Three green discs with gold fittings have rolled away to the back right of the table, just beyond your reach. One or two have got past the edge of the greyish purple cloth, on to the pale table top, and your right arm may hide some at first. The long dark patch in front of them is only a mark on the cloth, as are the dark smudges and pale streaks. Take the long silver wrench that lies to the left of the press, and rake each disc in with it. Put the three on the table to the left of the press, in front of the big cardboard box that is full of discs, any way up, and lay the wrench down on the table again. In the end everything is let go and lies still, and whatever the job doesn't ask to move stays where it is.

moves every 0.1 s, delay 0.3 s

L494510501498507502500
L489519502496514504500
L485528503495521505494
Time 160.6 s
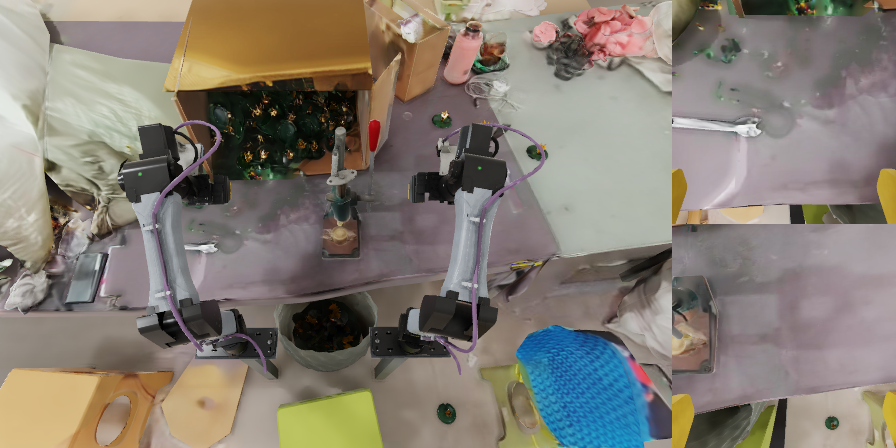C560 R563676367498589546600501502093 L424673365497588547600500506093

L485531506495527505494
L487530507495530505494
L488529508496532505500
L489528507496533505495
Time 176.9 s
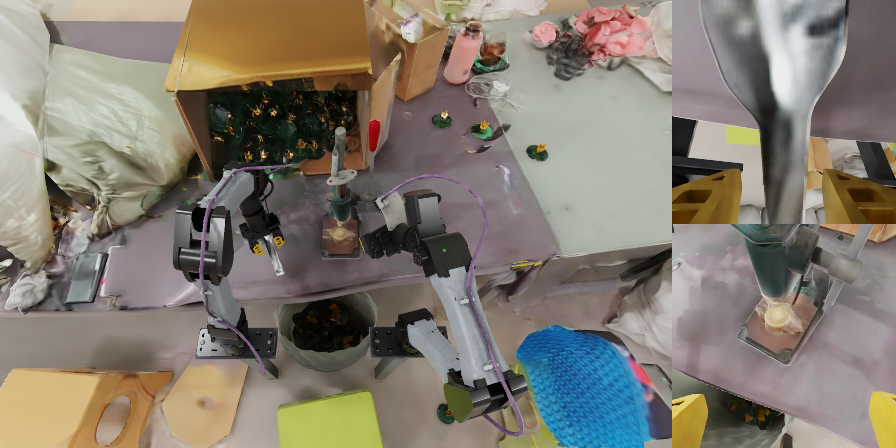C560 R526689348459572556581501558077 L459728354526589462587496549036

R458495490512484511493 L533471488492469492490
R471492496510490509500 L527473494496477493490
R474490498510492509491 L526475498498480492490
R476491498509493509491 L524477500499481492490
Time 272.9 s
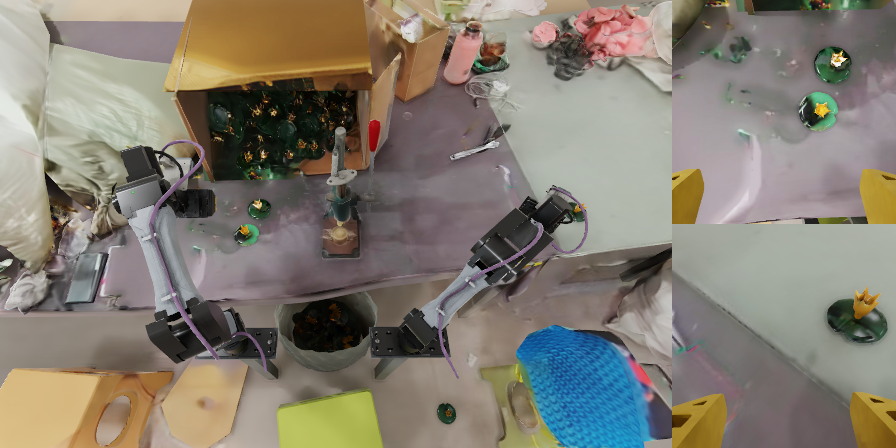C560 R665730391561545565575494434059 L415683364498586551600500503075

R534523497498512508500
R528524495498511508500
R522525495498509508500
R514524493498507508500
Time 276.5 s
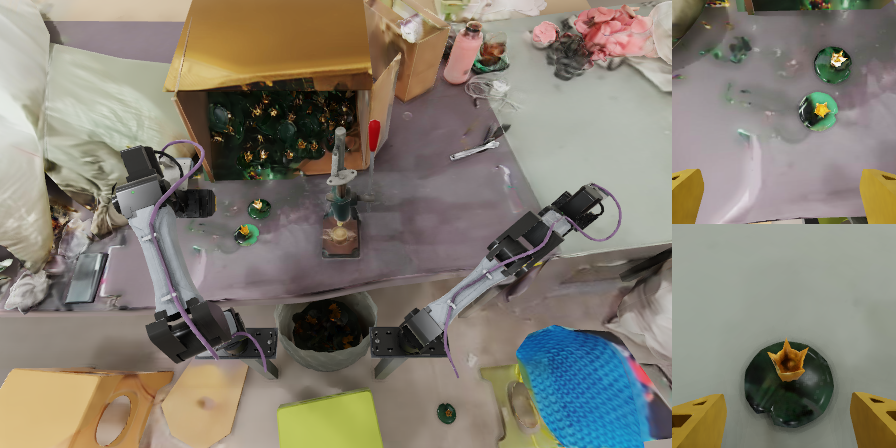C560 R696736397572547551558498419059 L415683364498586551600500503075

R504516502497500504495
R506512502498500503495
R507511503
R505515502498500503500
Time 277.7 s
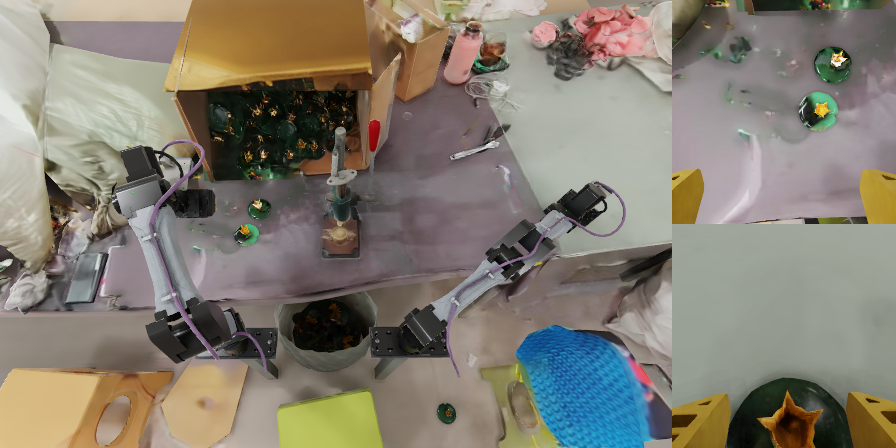C560 R704743403572547551558498419055 L415683364498586551600500503075

R498509497498500503500
R498509498498500502500
R499507498
R500506499
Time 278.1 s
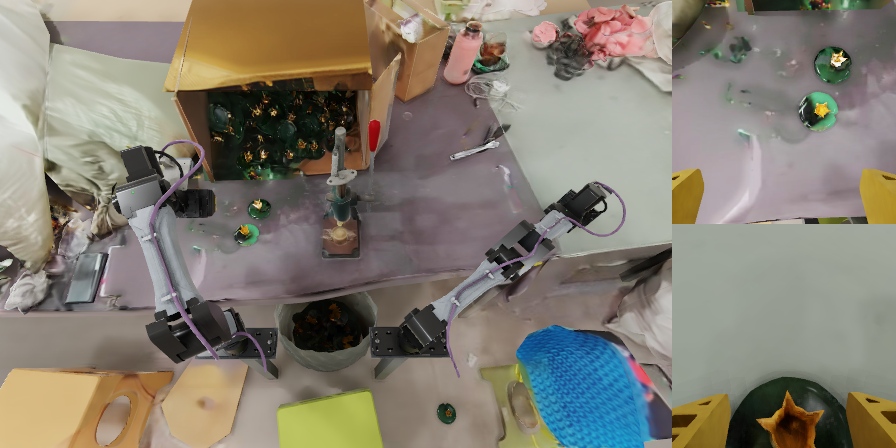C560 R703744402571549550558498419055 L415683364498586551600500503075

R500505499
R500503499
hold
R501497499
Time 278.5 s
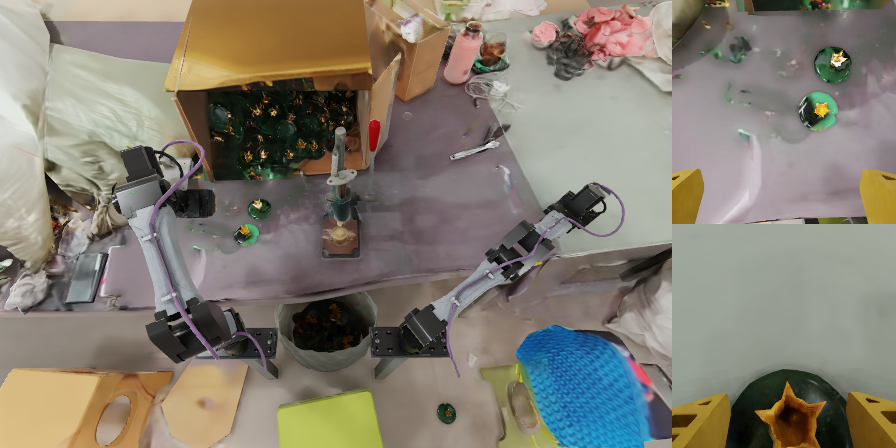C560 R703746402571550550558498419055 L415683364498586551600500503075

R501497500
R501497500
R500497500
R500497500
R500497500
R500497500
R500498500
R500497500500500500460
R500498500500500500460
R500498500500500500464
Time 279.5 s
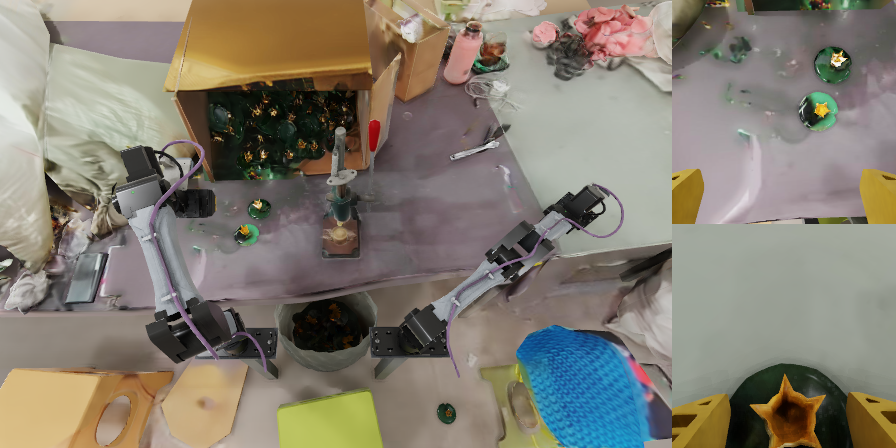C560 R703746402571551549558498419055 L415683364498586551600500503075

R500498500500500500475
R500498500500500500476
R500498500500500500476
R500498500
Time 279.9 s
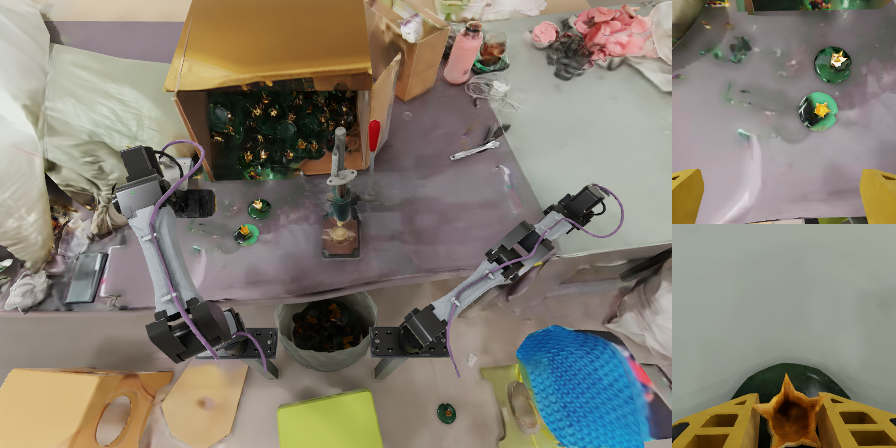C560 R703746402571551549558498419025 L415683364498586551600500503075

R500498500
hold
hold
R500498500
hold
R500498500
R500498500
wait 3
R500498500
hold
R493479497
R487460493
R475455490500498500490
R469450491502496497490
R468453494503495496490
R467462499504493494490
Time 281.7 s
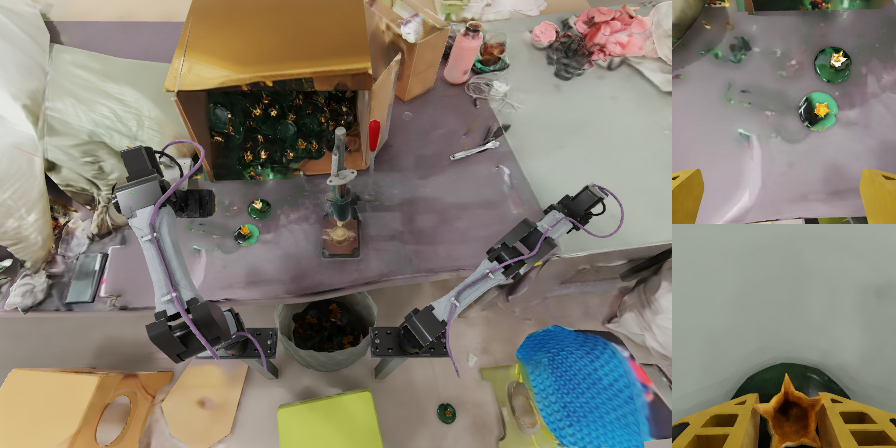C560 R699744399568555548558498419025 L415683364498586551600500503075

R464472501504492493490
R461480501504491494490
R459480503504490494490
R458475508505489494490
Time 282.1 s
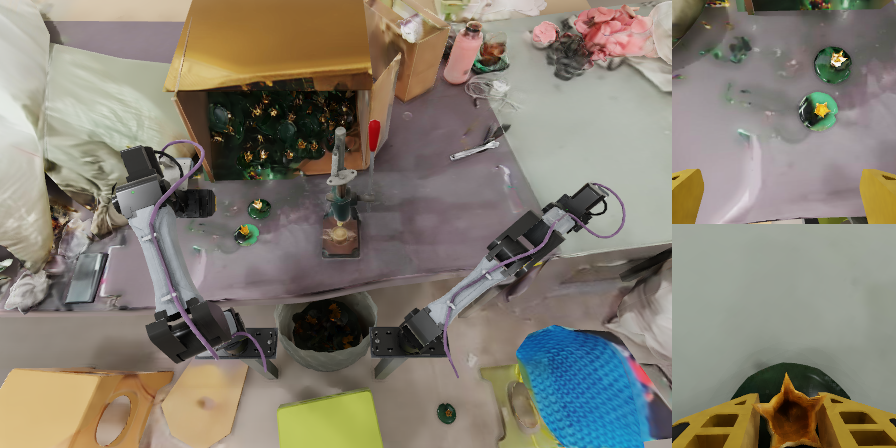C560 R688736391567558547559497419025 L415683364498586551600500503075

R457472509506489493490
R457471509506488493490
R456474507506488493490
R457477506506488494490
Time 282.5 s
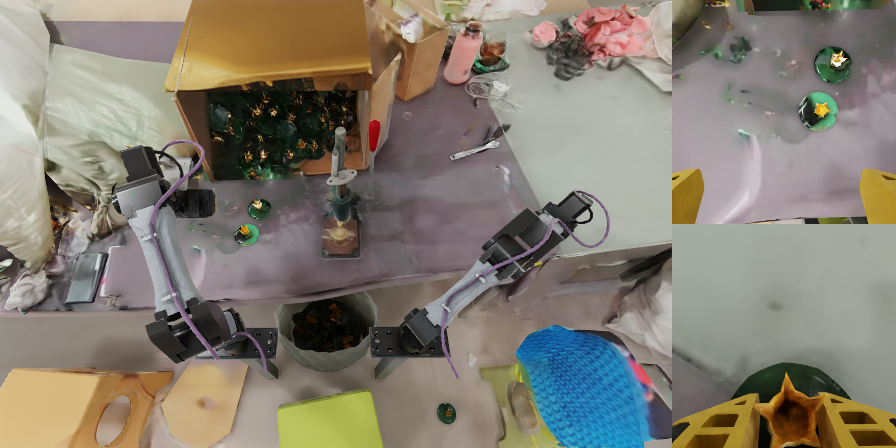C560 R672736386563560550564496423025 L415683364498586551600500503075

R456479506505489495490
R456480506505489495490
R455481506505489495490
R455482505505488496490
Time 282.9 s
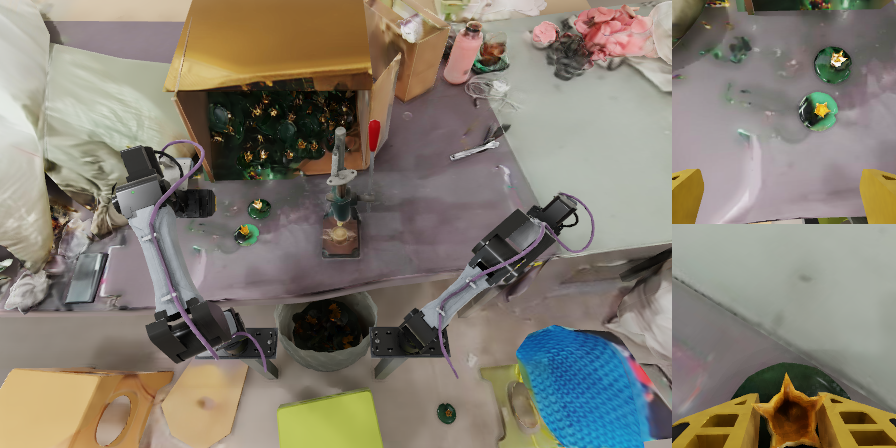C560 R659734382559560554569496428025 L415683364498586551600500503075

R455483504505488496490
R455483503505489496490
R454484503504489496490
R453485503504489497490
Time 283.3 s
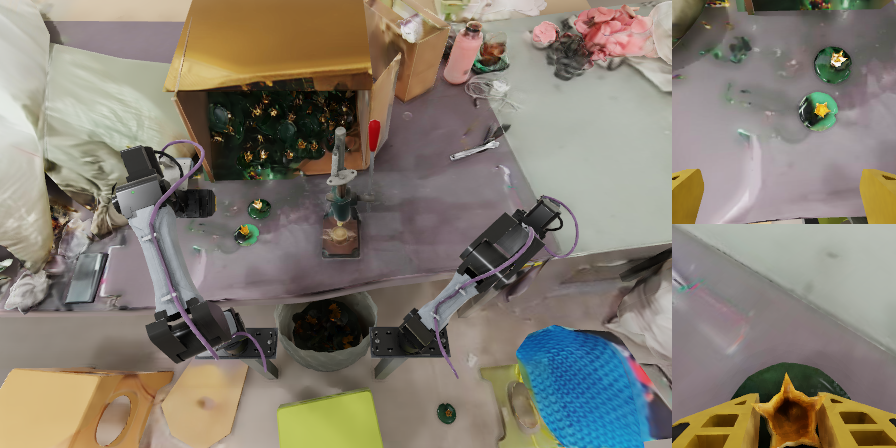C560 R647733379556560557573496432025 L415683364498586551600500503075

R454487503504489497490
R453488501504489497490
R453490501504489498490
R453490500504489498490
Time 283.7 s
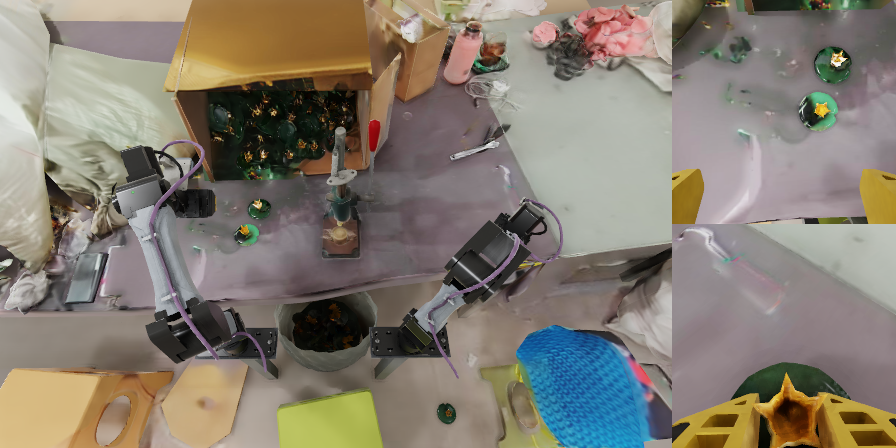C560 R633731376552561560578496437025 L415683364498586551600500503075

R453491500504489499490
R451493498503489499490
R451496497502489500490
R450499496500490501490
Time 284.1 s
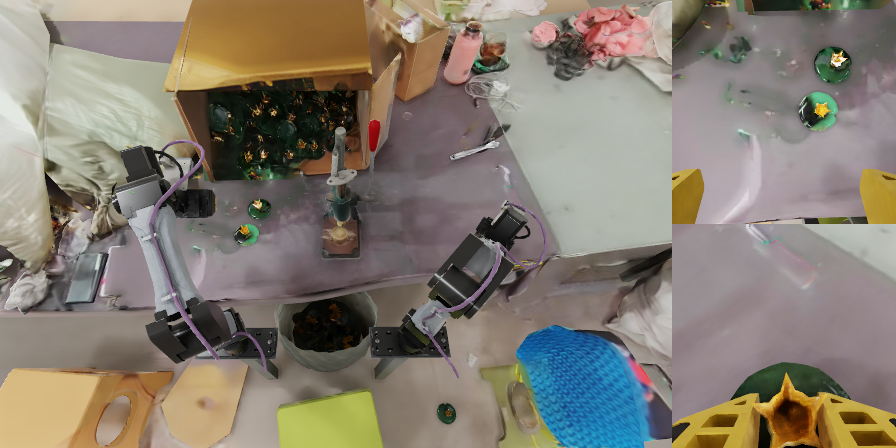C560 R619729373548559564582495443025 L415683364498586551600500503075

R450502493499490502490
R450504491498492503490
R451506488498493504490
R451507488497494504490
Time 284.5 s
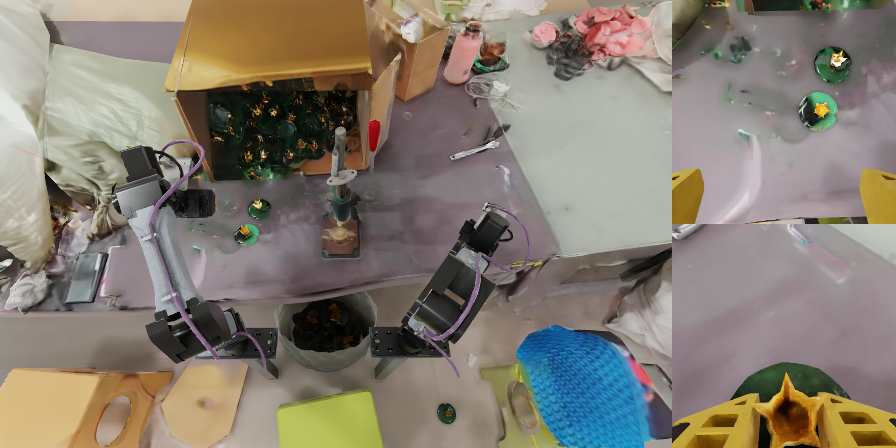C560 R603725371542557571588495453025 L415683364498586551600500503075

R453509486497495504490
R454510486496496505490
R455511484496497505490
R456511484496497505490
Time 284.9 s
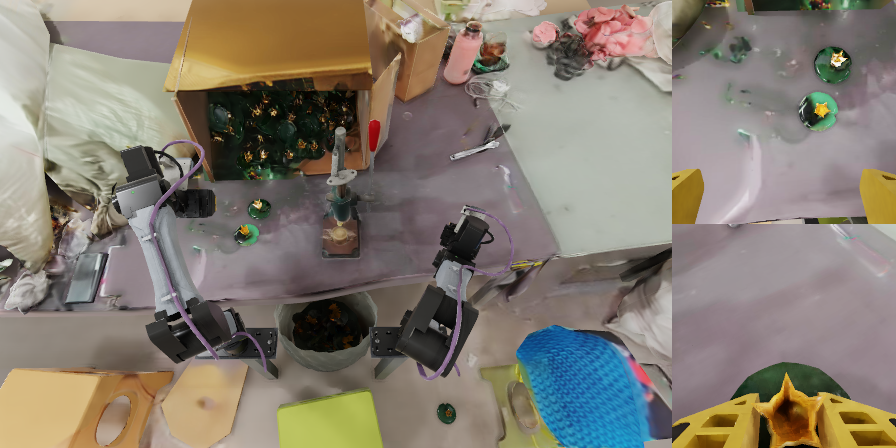C560 R590724369536557574592494460025 L415683364498586551600500503075

R456512483495498505490
R457513483495499504490
R459513482494500504490
R461514481494501503490
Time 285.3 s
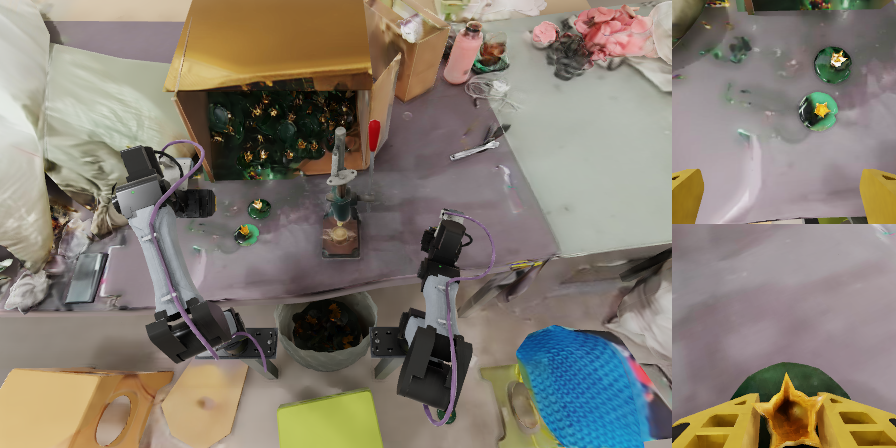C560 R572723365527557577595496470025 L415683364498586551600500503075

R464513481495502503490
R465512482495503502490
R467510483496504502490
R468508485497504501490
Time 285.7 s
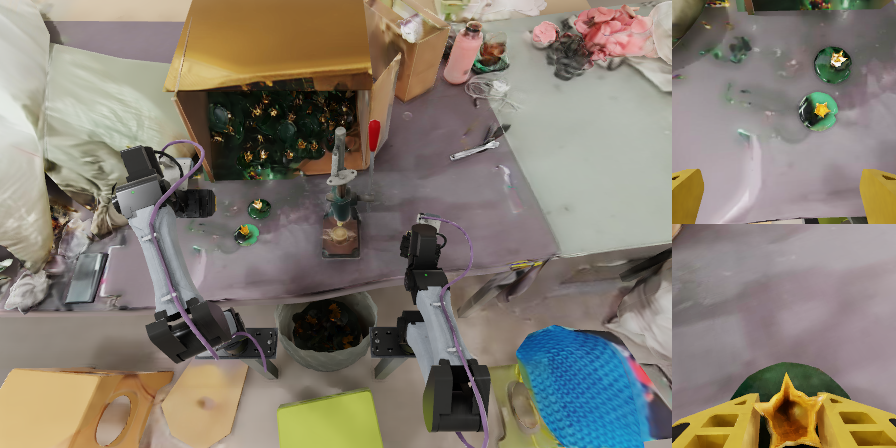C560 R558723362520559578597496477025 L415683364498586551600500503075

R469503488499505501490
R468498491500506501490
R467494494501506501490
R467493495502506502490
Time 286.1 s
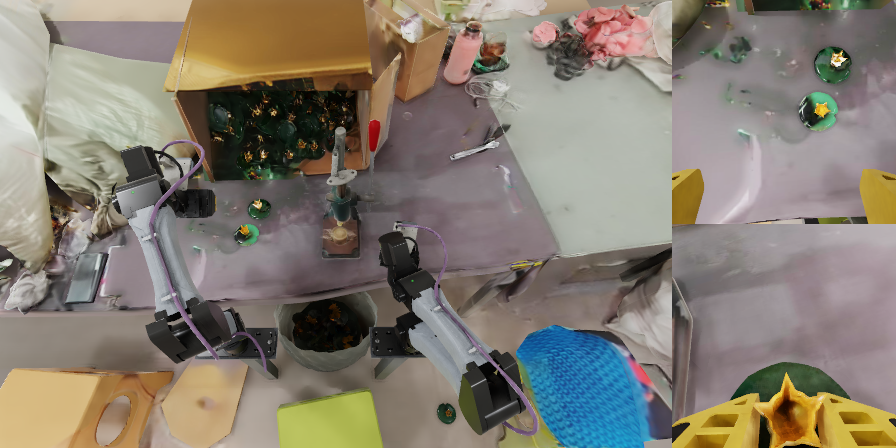C560 R542727357515563577599496484024 L415683364498586551600500503075

R467494496503506501490
R466495495503506501490
R465494496504505501490
R465494497504505501490
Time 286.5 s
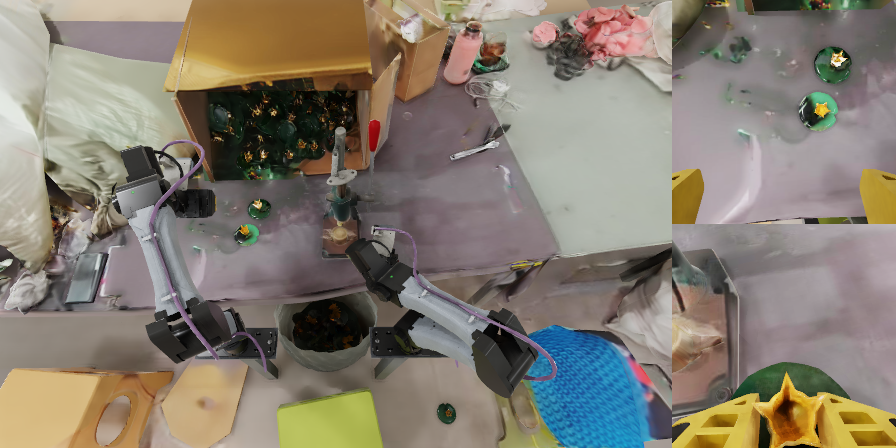C560 R530727354513564576599496487024 L415683364498586551600500503075

R465495498504505500490
R465496498504505500490
R464497500504504499490
R463498501504503499490
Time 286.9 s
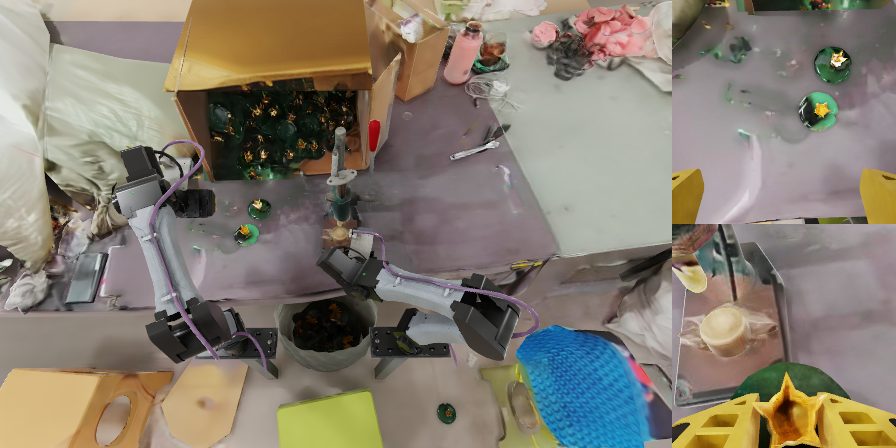C560 R516726353511563577599497488024 L415683364498586551600500503075

R464498502504502498490
R463500505504499497490
R463501507504497497490
R463502510505495497490
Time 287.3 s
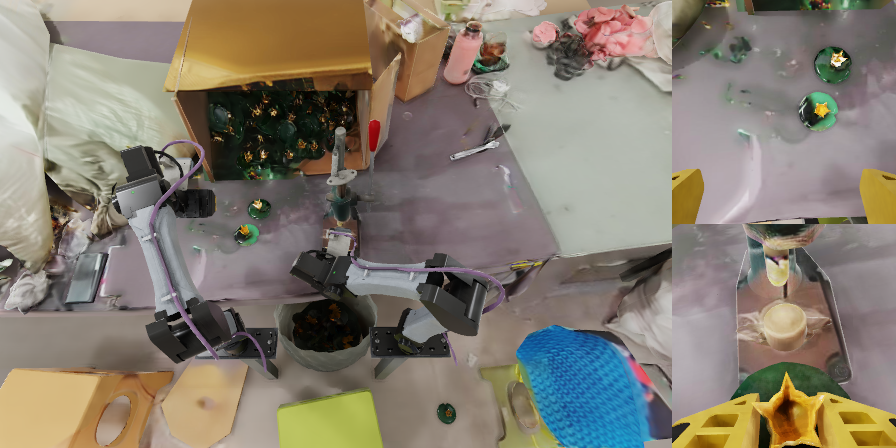C560 R499726353509562578599500489024 L415683364498586551600500503075

R460502514505491498490
R457502519506486498490
R455502522506484498490
R453504526506481499490
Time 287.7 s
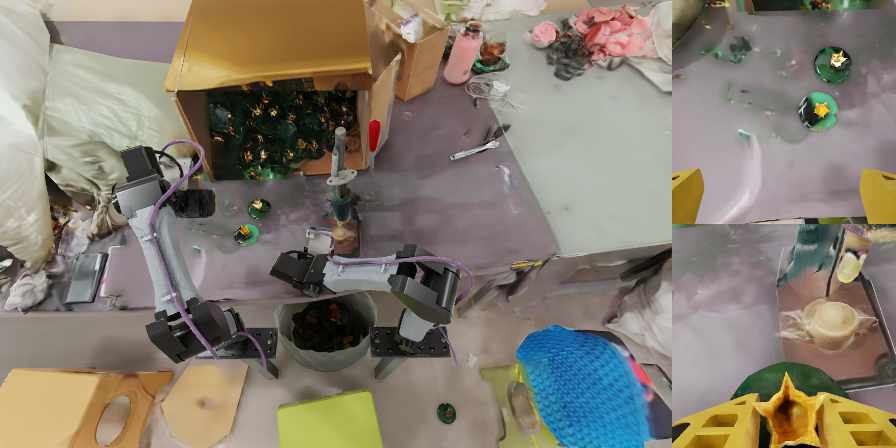C560 R490727355507561579600499492024 L415683364498586551600500503075

R452505529506478500490
R454506533506475501490
R455507534506472501490
R458511534505470501490
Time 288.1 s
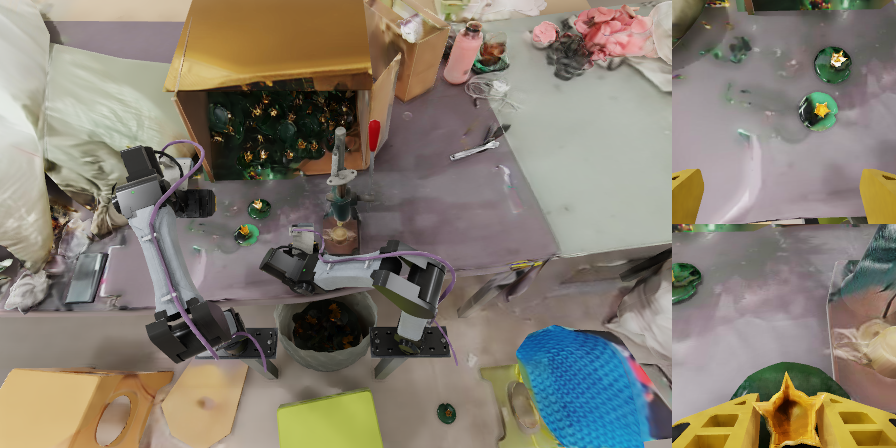C560 R477728363492556582599498511024 L415683364498586551600500503075

R461514532505468500490
R463518530505468500490
R465518527505469501490
R470513517504475501490
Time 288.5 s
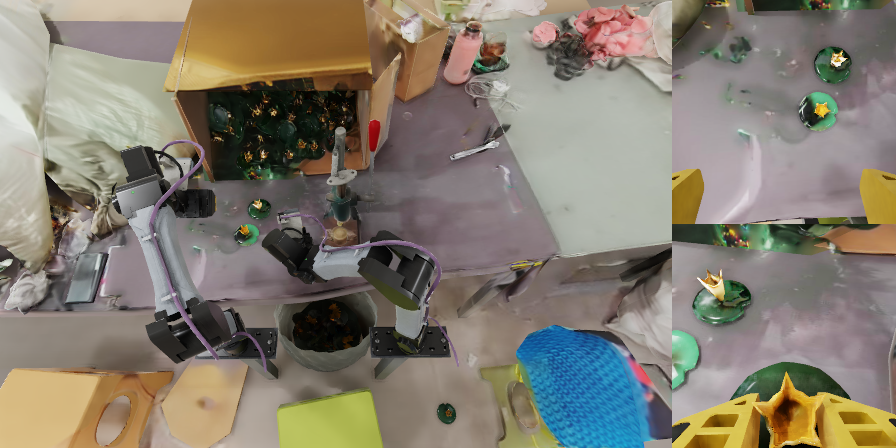C560 R468731375473553580594498534024 L415683364498586551600500503075

R471512512504481503490
R471509510504485504490
R473510512504488505490
R479508510503491504490
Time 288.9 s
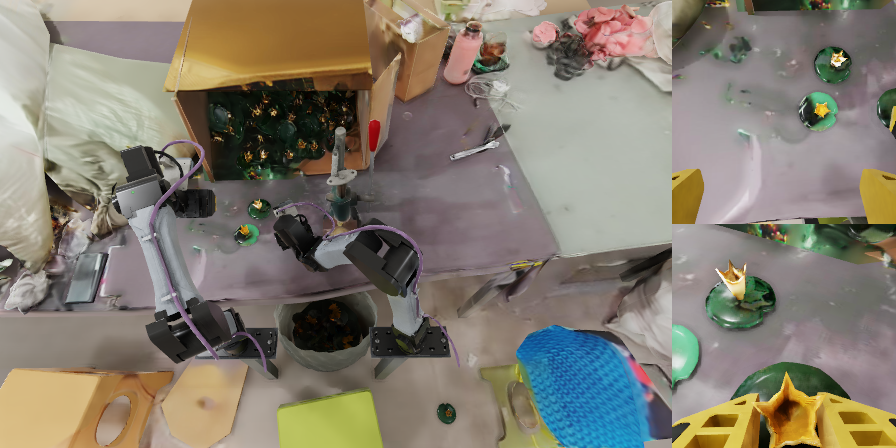C560 R465737381461554574587496549024 L415683364498586551600500503075

R482505509503493504490
R483503508503495505490
R483505508503495505490
R486507507502496504490
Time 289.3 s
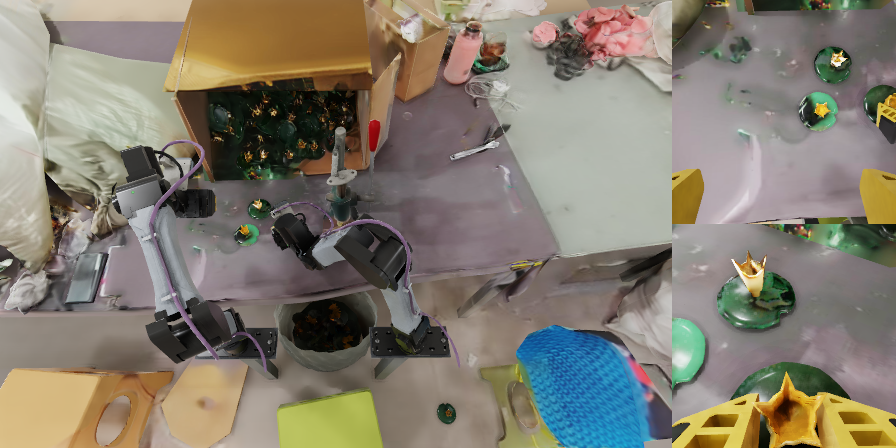C560 R461741383455554572583495555024 L415683364498586551600500503075

R487508507502497503490
R487506507502497504490
R486505507503497504490
R488504505502497504490
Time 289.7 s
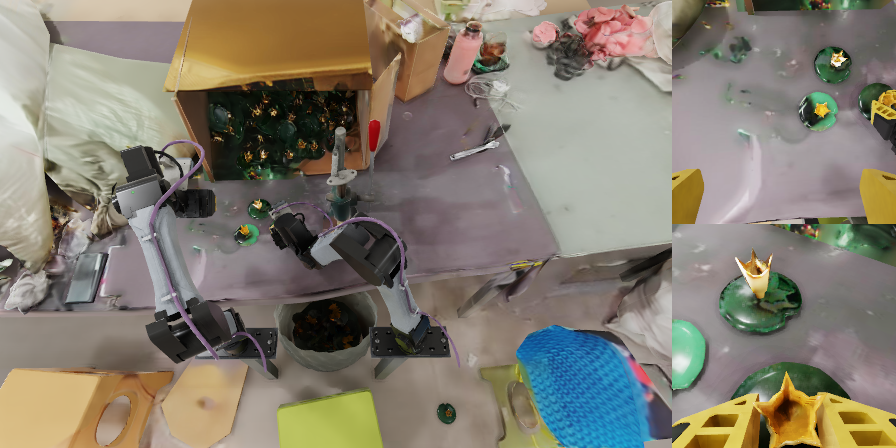C560 R460743385454553571582496556024 L415683364498586551600500503075

R489502504502497503490
R490500504502497503490
R490499504502497504490
R490500504502497504490
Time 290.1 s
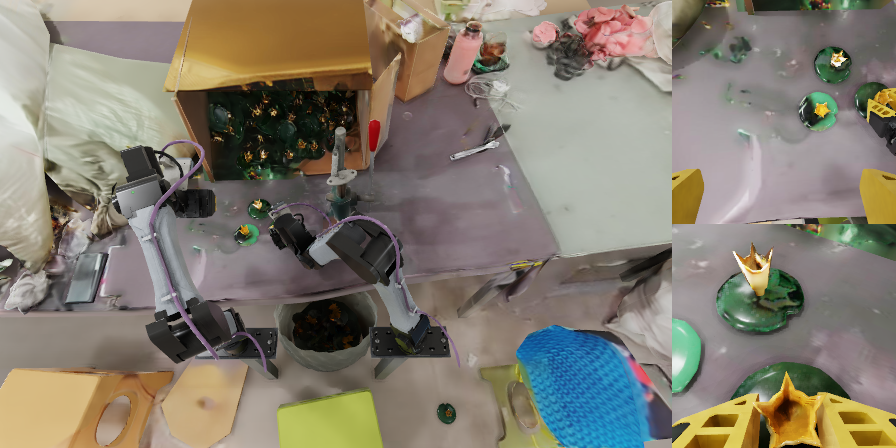C560 R459745385454553571582496557024 L415683364498586551600500503075

R490500503502497503490
R491501502502497503490
R494500501
R496499500
R498498500
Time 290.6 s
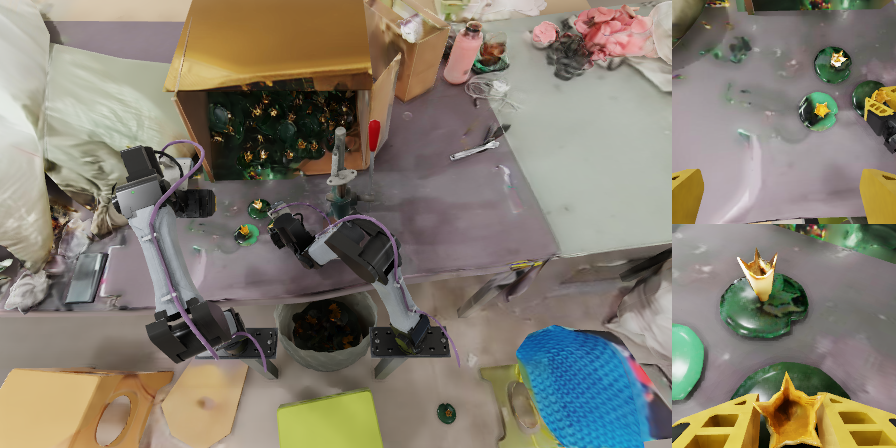C560 R457745386451551571581497558024 L415683364498586551600500503075

hold
hold
hold
hold
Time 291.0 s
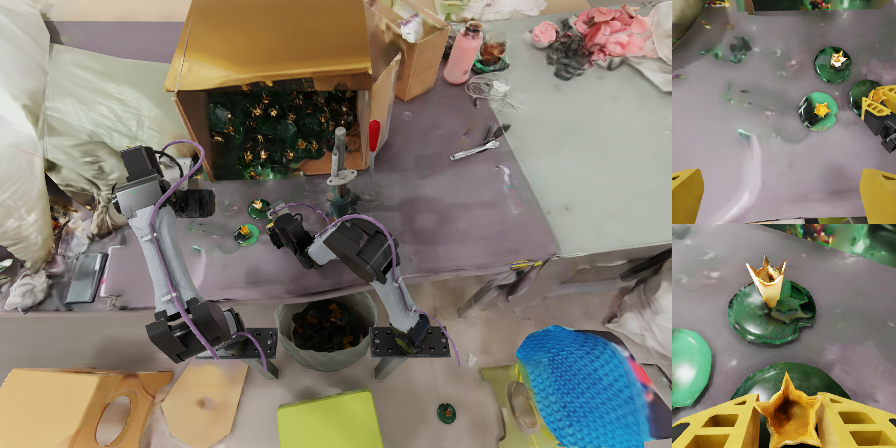C560 R456744386449549571581498559024 L415683364498586551600500503075

R501501500499501499528
R501501500499501499528
R501501500499501499523
R502503499
R502503498
R502504498
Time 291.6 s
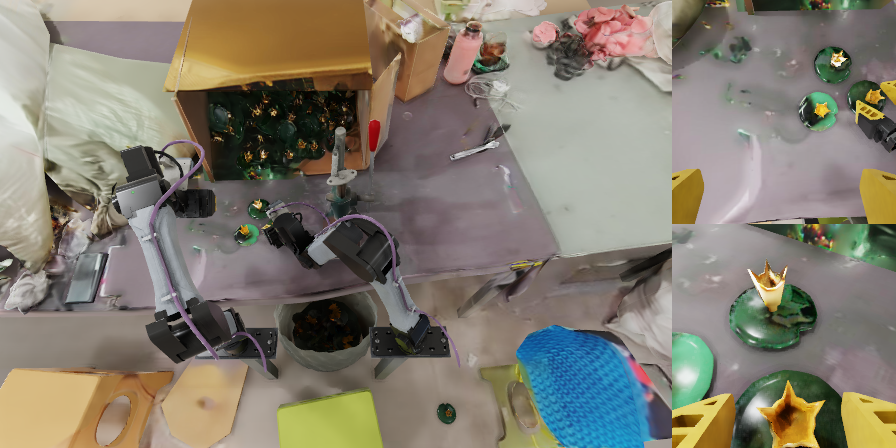C560 R456744387449549571581498559050 L415683364498586551600500503075

R506495491499500499505
R511486484499500499505
R517476478499500499507
R520465474500501500505
R518460474501501501506
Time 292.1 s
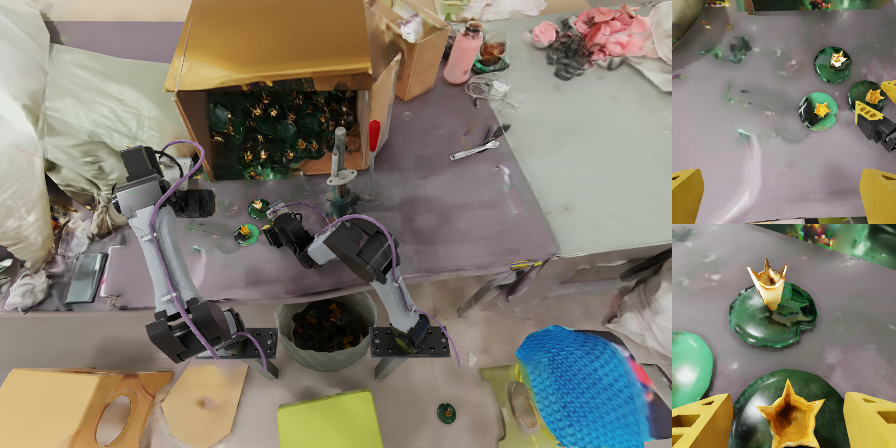C560 R457744386450550571581497559055 L415683364498586551600500503075

R518465473
R516481480
R514495486498502498500
R510503491498502498500
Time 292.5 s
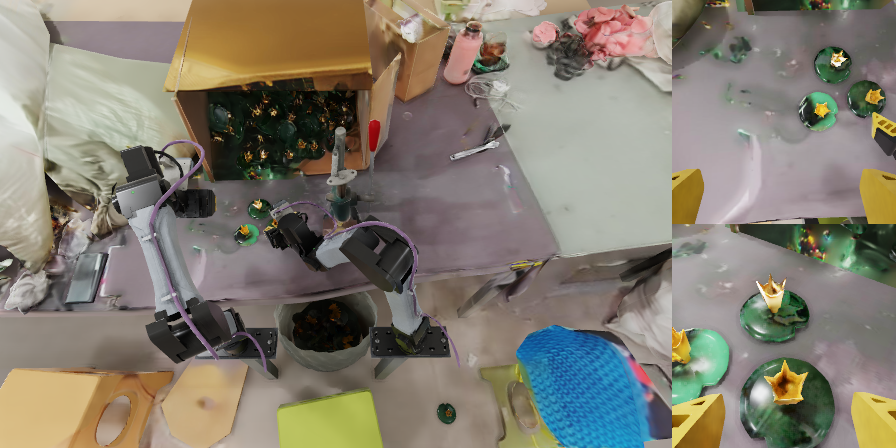C560 R461732380448548571580498560062 L415683364498586551600500503075

R510505492498502498500
R508502493
R508501494
R506499495
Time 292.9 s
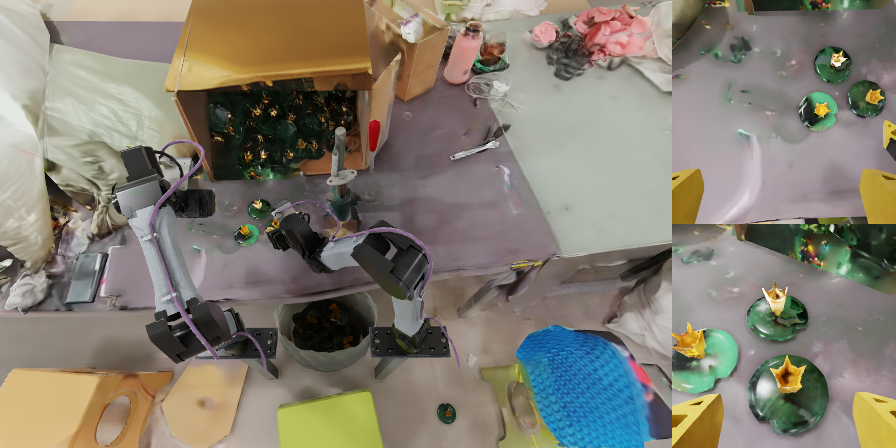C560 R462731378448549570580497560062 L415683364498586551600500503075

R503495498
R501495500
R500498500
hold
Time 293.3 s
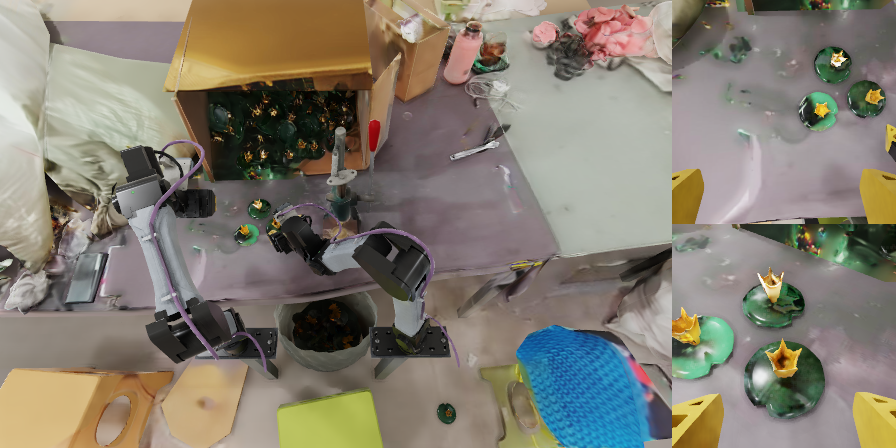C560 R464731376450550571581497559062 L415683364498586551600500503075

hold
hold
hold
hold
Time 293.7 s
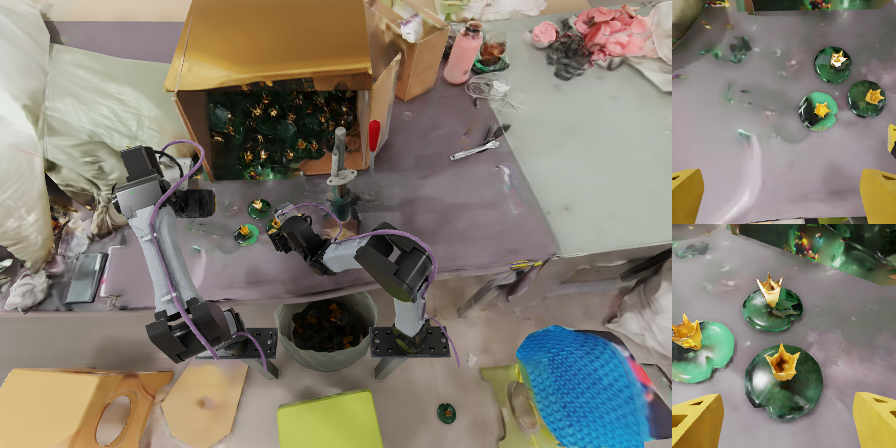C560 R464731376450550571581497559062 L415683364498586551600500503075

hold
hold
hold
hold
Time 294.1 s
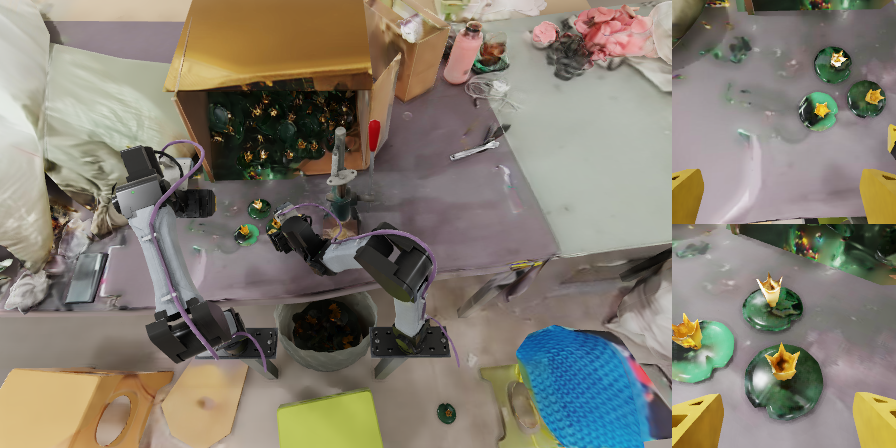C560 R464731376450550571581497559062 L415683364498586551600500503075

hold
hold
hold
hold
